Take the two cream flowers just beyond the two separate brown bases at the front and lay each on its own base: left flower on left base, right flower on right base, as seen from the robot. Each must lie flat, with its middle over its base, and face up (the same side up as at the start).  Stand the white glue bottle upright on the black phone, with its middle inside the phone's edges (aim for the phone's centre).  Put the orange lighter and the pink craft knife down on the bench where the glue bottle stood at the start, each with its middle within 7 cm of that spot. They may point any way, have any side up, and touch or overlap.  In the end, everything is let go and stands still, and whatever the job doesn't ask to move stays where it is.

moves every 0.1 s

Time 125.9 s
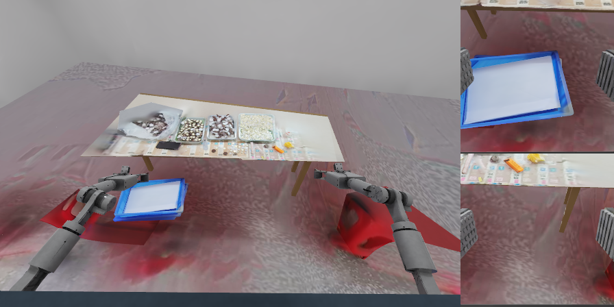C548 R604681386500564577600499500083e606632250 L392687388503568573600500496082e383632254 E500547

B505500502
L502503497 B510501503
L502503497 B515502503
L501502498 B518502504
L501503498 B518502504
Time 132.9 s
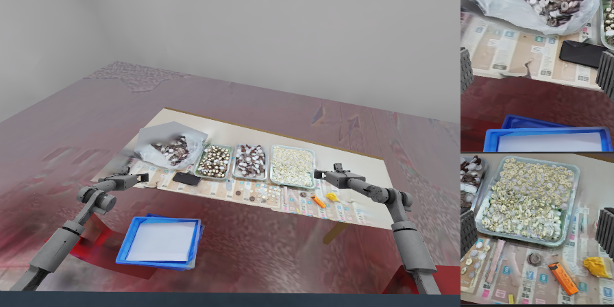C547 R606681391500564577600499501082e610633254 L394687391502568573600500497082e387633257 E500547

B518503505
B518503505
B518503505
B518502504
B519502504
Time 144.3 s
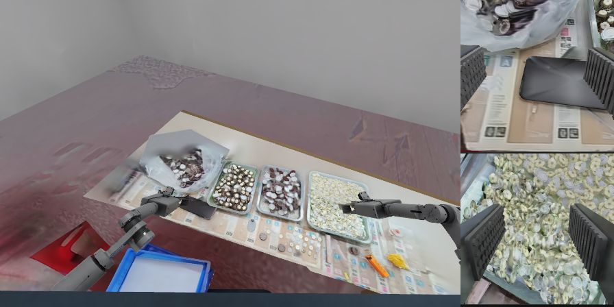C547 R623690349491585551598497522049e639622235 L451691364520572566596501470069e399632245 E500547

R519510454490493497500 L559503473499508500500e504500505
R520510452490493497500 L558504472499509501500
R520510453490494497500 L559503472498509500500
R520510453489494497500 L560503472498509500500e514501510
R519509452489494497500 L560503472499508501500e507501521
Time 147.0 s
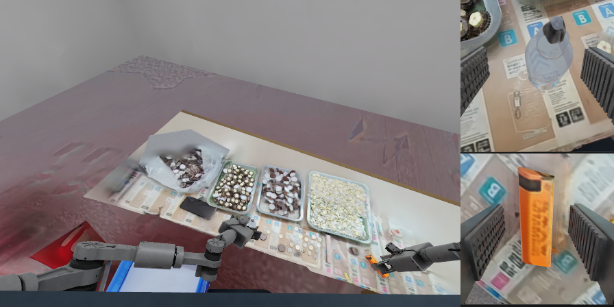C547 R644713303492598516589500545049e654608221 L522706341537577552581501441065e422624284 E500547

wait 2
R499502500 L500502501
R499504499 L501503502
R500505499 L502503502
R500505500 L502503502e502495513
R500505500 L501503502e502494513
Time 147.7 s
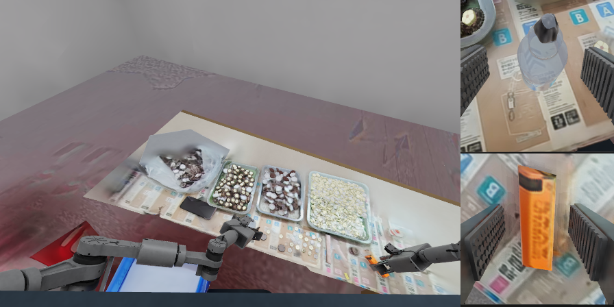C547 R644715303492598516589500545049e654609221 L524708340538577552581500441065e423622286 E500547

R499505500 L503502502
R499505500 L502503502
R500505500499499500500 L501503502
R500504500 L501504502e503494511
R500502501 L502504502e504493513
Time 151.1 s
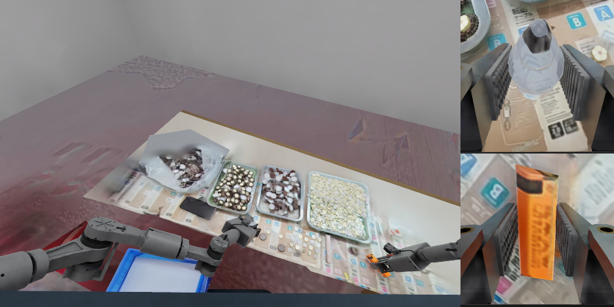C547 R642713303492599515589501546028e653609222 L525707341538577552581500441033e424617295 E500547

R493462499 L498482497
R472473506500503499500 L489481501e484494518
R451487514500507499500 L479483505e475493522
R436494520501508501500 L467491514
R435498521501508501500 L461499517
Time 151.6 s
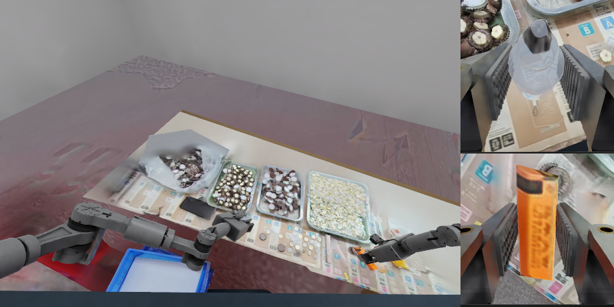C547 R623703307495599515593499536028e646615225 L516700344538577551581500441033e413615303 E500547

R435500521501508501500 L457501519
R434500521501508501500 L457502518
R434500520501508501500 L457502518
R433499521501508501500 L458501518
R434499520501508501500 L458501519
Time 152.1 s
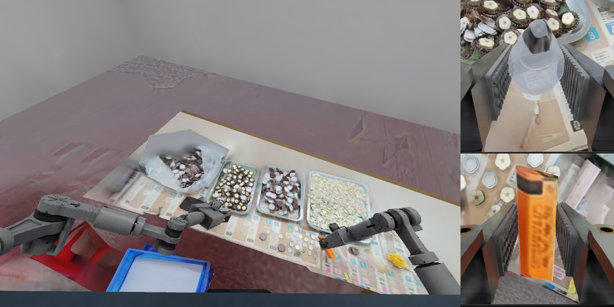C547 R591703318498599517598499520028e620629237 L494700354538577551581500441033e393612307 E500547

R433499520501508501500e453513528 L457502519e462496497
R433500519500508501500e458509531 L457502518e463496494
R435500520500507501500 L457502517
R434499519500508501500 L462501516
R434499518501508501500e457499532 L465501515
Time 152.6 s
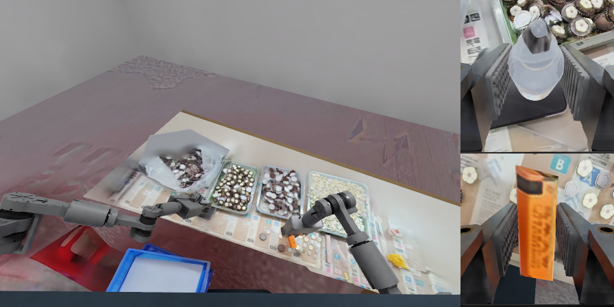C547 R558704327500599517600500504028e595632252 L474701363538577552581500441033e376609306 E500547

R433499518501508501500e464496536 L472501512
R437500519500507500500 L477501510
R436499520500507500500 L484501506
R435498518500508501500e463484543 L489501504
R445503514500507501500e481484547 L495500502
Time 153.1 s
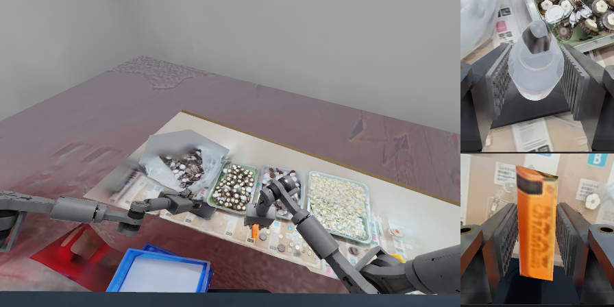C547 R525704337501599517599501488028e575628270 L465701366537577552581500441033e369606306 E500547

R460509515501504499500 L498500501
R478513509 Le499503496
R491515503e503494519
R498509500e507498513
R503503502
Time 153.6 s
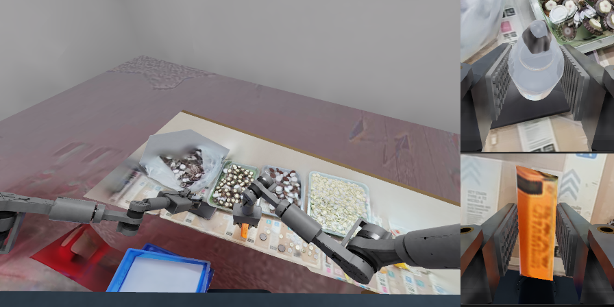C547 R517710339503599517599499485028e573623281 L465701367537577552581501441033e369606305 E500547

hold
hold
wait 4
R498507500 L499506500
R497513499 L497512501
R498513499e506497512 L497512500
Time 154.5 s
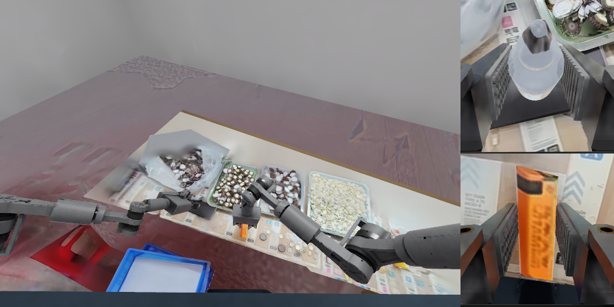C547 R516713339503599517599500485028e573623282 L464703367537577552581501441033e369607304 E500547

R499512499e509496516 L498509500
R502509502 L499507500
R502507501 L500506500
R500504500500501500514e507497512 L500503499500500500526
R500501500500501500512e509496515 L500501500500500500526
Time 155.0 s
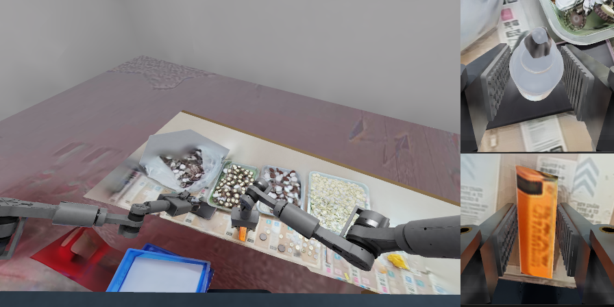C547 R516716339502599517599500484033e575621287 L463706367537577552581501441044e370608303 E500547

R502499503501499500509 L500501500500500500522
R501500502 L500501500500500500506
hold
hold
hold
R500494500 L498495496
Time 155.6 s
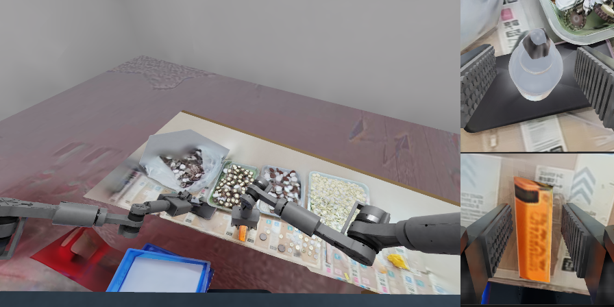C547 R516716339502598517599500485038e577621290 L463706367537577552581501441057e369608303 E500547

R500487500 L495490493
R512481499498504501500 L490481487
R523477498496509501500e527500513 L485474482
R542487498493515502500e540502511 L475469478
R556497497491519503500 L465467476
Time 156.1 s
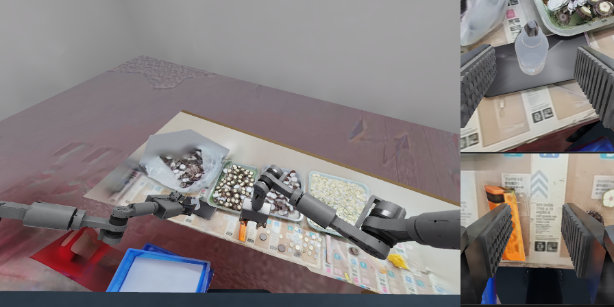C547 R528707338501600509595502469038e587621292 L456693357538577552581500441057e358603300 E500547

R554506497492519502500 L461475481e459484479
R545511496493516502500 L463482486e464486477
R525514498496509501500 L473489490
R510516500 L482493493
R502510499 L491497497
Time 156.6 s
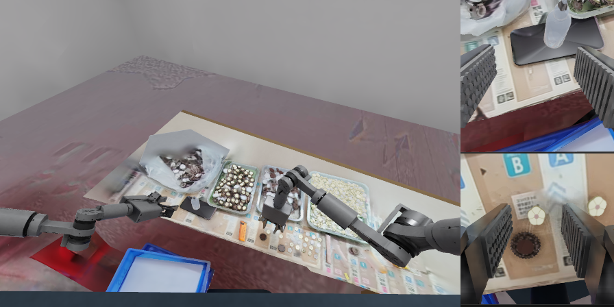C547 R543713337500600500587500451038e599623289 L442685352537577552581500441057e343596293 E500547

R501503499 L497500499
hold
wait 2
R500503500
R500505500
R500505499
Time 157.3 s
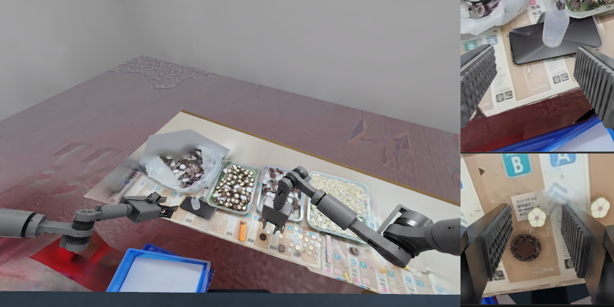C547 R544714337500600500587500451038e598624289 L442685351538577552581500441057e343596293 E500547

R499504499
R500504499
R500505499e504499504
R500506499e505498505
R500505498
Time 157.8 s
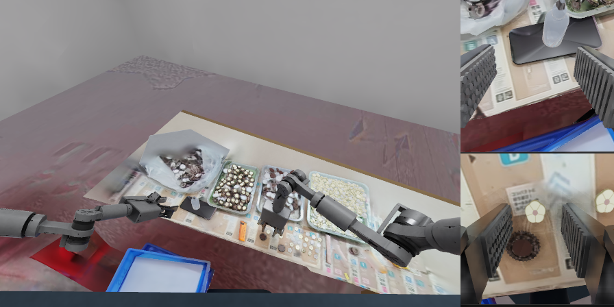C547 R543717335500600500587500452038e599623289 L442685351538577552581500441057e343596293 E500547

R501504500
R500505500
R500505499
R500504500
R500503500
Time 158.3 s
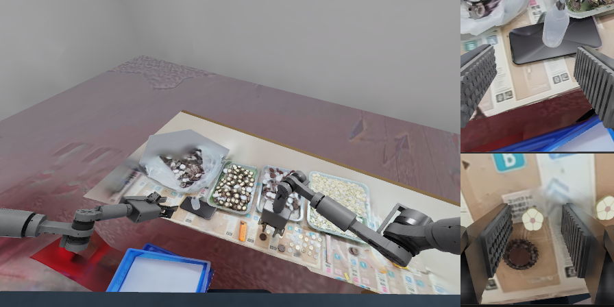C547 R544718336500600500587500451038e599623290 L442685352538577552581500441057e343596293 E500547

R500500500
R500500500
hold
hold
R500499500500500500473
R500497500500500500473
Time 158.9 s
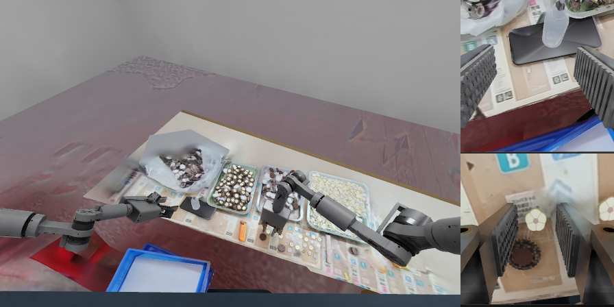C547 R543718336500600500587500451022e599623290 L442685352538577552581500441057e343596293 E500547

R500498500500500500482
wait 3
R500501500500500500506
hold
R500495500
R500490500
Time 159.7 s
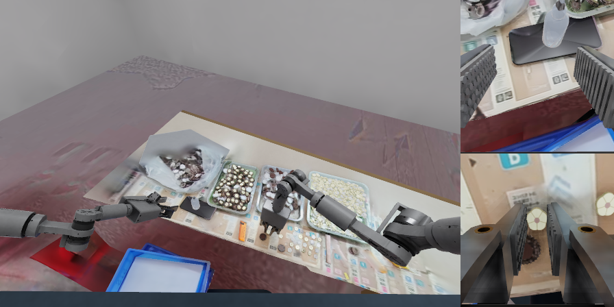C547 R543716336500600500587500451015e599623290 L442685352538577552581500441057e343596293 E500547

R496483497
R493477493
R486487487
R480499482
R486507487
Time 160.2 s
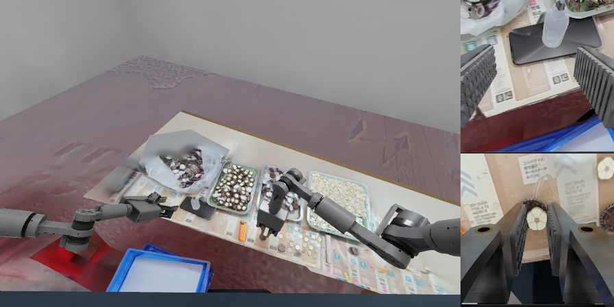C547 R537710330500600500587500452015e598624289 L442685352538577552581500441057e343596293 E500547

R494510495e498499502
R498507499e501498505
R501502501
hold
hold
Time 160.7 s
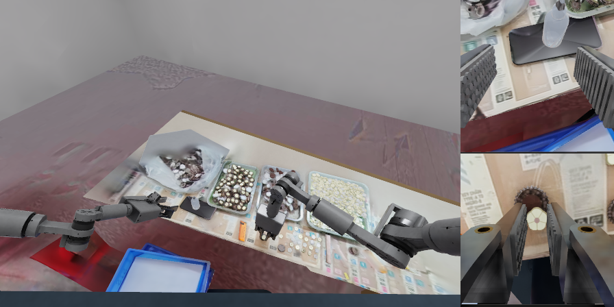C547 R537713328500600500588499452015e597624289 L442685352538577552581500441057e343596293 E500547

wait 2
R500504504
R501507509
R501507506
R501506502
R500504501
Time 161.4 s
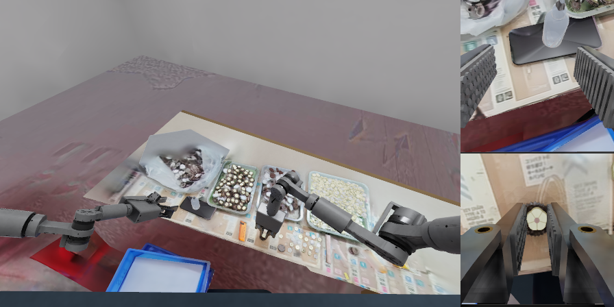C547 R537715331501600500587499451015e597623290 L442685352538577552581500441057e343596293 E500547

Re502499504
Re503499504
hold
hold
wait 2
R500501500500500500514
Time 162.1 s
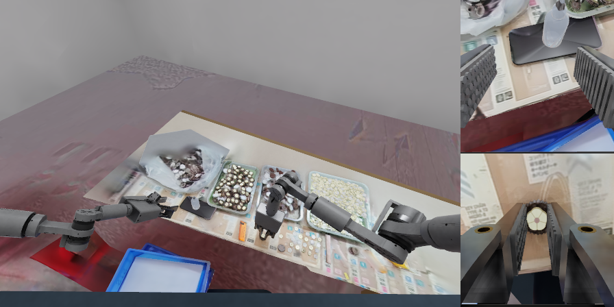C547 R537715331500600500587500451016e597623291 L442685352538577552581500441057e343596293 E500547

R500501500500500500513
R500500500500500500511
hold
hold
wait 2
R500493500
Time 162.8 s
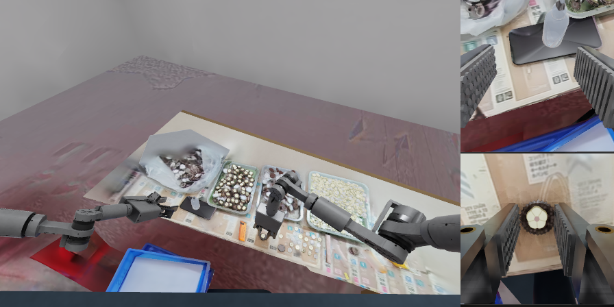C547 R537715331500600500587500451026e598623291 L442685352538577552581500441057e343596293 E500547

R501485500
R517481500500500500511
R533481500500500500511
R544494501501500500509
R548506501
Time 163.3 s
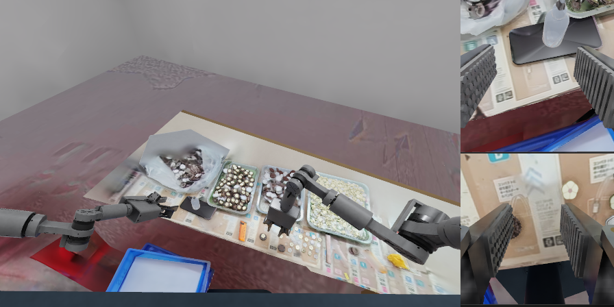C547 R550708331500600500588501452036e609622290 L442685352538577552581500441057e343596293 E500547

R532514499
R514518499
R503511499
R500503499
hold
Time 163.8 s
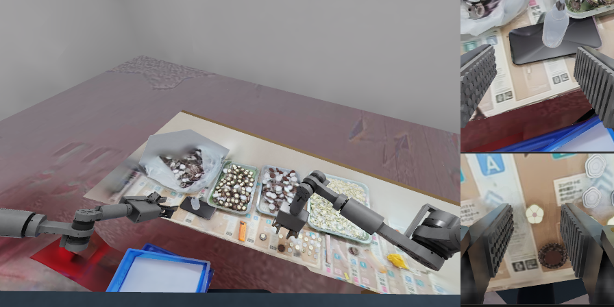C547 R557713331500600500587500451036e615622287 L442685352538577552581500441057e343596293 E500547

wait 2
R500502500
R500505500
R500506500
R499504500
R499504500
R499505500
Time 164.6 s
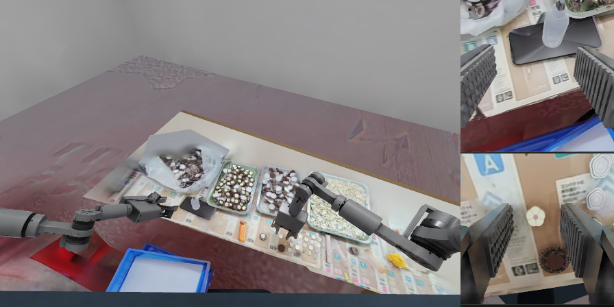C547 R556715331500600500587500451036e614623287 L442685352538577552581500441057e343596293 E500547

R500505500
R500504500
R500504500
R500504499
R500504500
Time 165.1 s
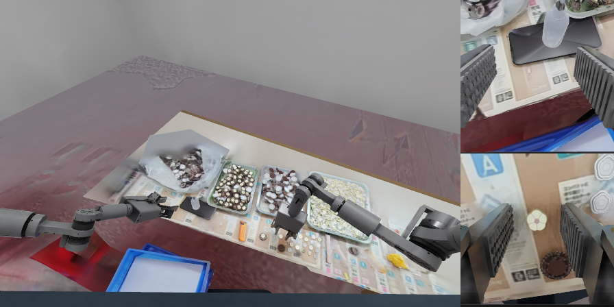C547 R556717332500600501587500451036e613623287 L442685352538577552581500441057e343596293 E500547

R499503500
R500503499
R500504499
R500504500
R500503500
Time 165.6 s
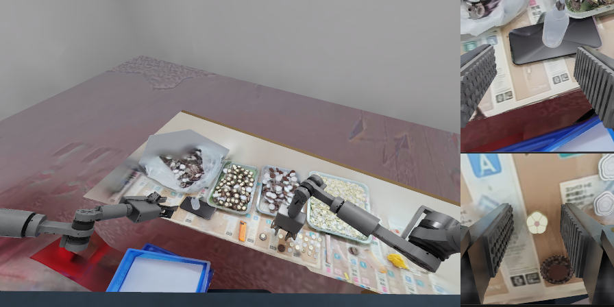C547 R556718332500600501587500451036e613623287 L442685352538577552581500441057e343596293 E500547

R500500500
hold
hold
hold
R500500500500500500474
R500498500500500500474
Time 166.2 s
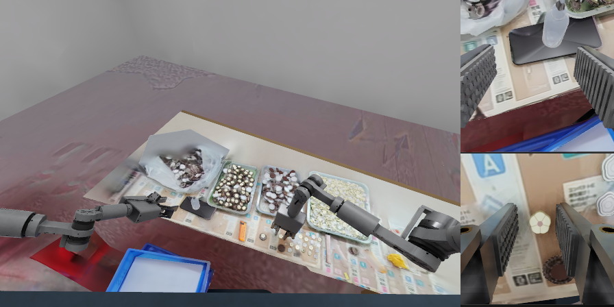C547 R556718332500600501587501452022e613623287 L442685352538577552581500441057e343596293 E500547

R500498500500500500482
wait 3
R500501500500500500506
hold
R500494500
R500488500
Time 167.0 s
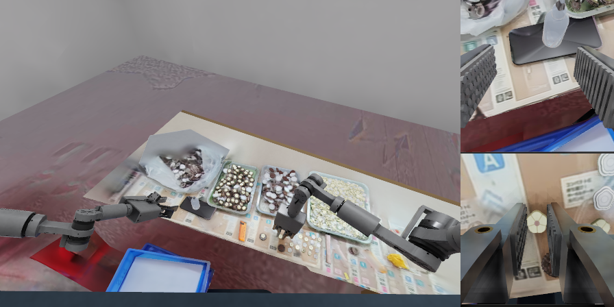C547 R556716331500600500587500451015e613623286 L442685352538577552581500441057e343596293 E500547

R498481492
R497476483
R495486474
R495498466
R497508476
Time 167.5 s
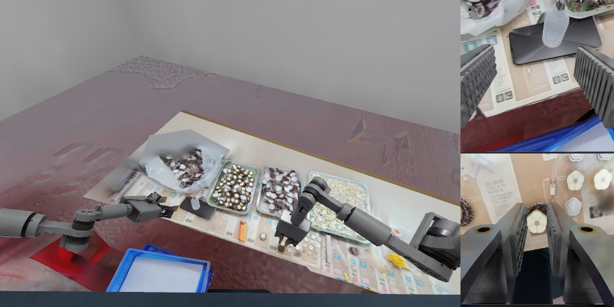C547 R554710320500600500587500451015e617624282 L442685352538577552581500441057e343596293 E500547

R499513490
R501509496
R500502499
hold
hold
R500505502
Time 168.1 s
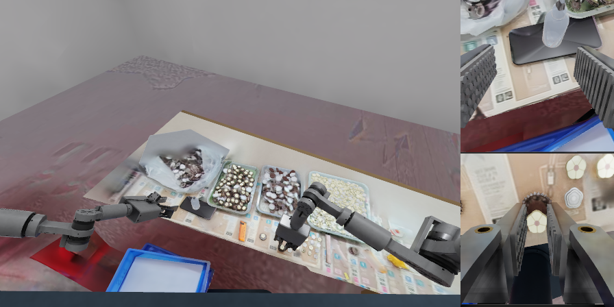C547 R554712319500600501587500451015e616625280 L442685352538577552581500441057e343596293 E500547

R500510504
R501509502
R501507501
R500504500
hold
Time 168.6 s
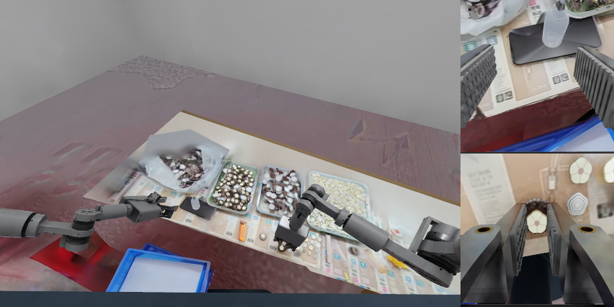C547 R554716319500600500587500451015e616625280 L442685352538577552581500441057e343596293 E500547

hold
hold
R500500500500500500514
R500500500500500500513
R500501500500500500511
hold
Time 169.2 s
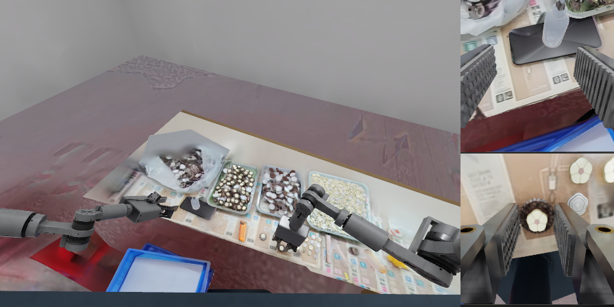C547 R554716319500600500587500451026e616625280 L442685352538577552581500441057e343596293 E500547

hold
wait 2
R500493500
R500484500
R515479500502498500505
R531478499503497499505
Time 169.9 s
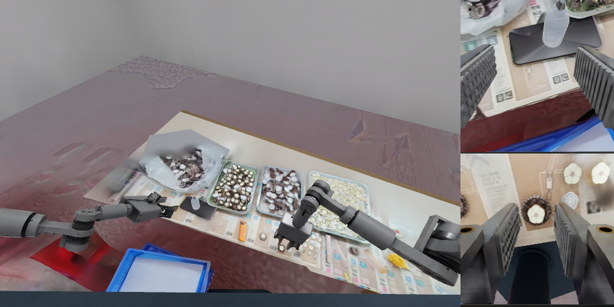C547 R557708319500600502588501453028e621623280 L442685352538577552581500441057e343596293 E500547

R552488496505495497500
R564496494506494497500
R571498493506494496500
R571498493506494496500e558476471
R562503493506494497500e548477472
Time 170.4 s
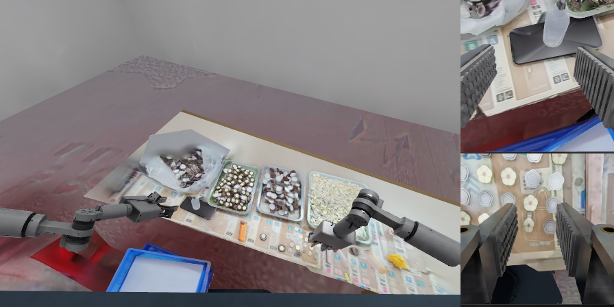C547 R586706317504599512593501462030e646615271 L442685352538577552581500441057e343596293 E500547

R553507493505495497500
R532512495502498498500
R514517497
R503511499
R500503499
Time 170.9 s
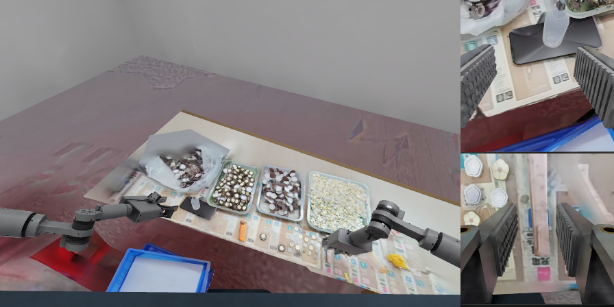C547 R601711315506598517594500466030e656610263 L442685352538577552581500441057e343596293 E500547

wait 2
R500502500
R501504500
R501506500
R500505500500499500500
R500505499
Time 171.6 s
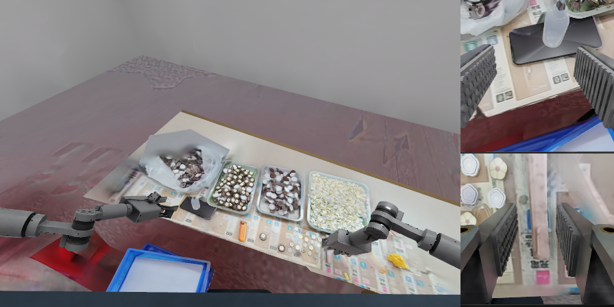C547 R601712315506598517594500467030e656610263 L442685352538577552581500441057e343596293 E500547

R501505499
R501506500e501498505
R500505500e501498506
R500505500500499500500
R501506500
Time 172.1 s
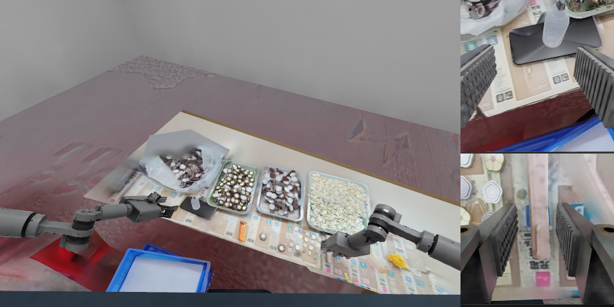C547 R601715314505599516594501467030e656610264 L442685352538577552581500441057e343596293 E500547

R501505499
R500504500
R500504500
R500504500
R500504500
